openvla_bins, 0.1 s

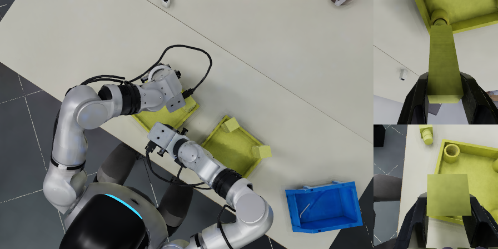R -77 21 946, -59 -34 73, 54 -84 4, 31. L -78 -139 917, -20 -32 93, -88 48 -3, 31. Camera 1043, 0 -5 -100

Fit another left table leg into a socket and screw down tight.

128 128 128 128 128 128 1 128 128 129 128 128 128 0
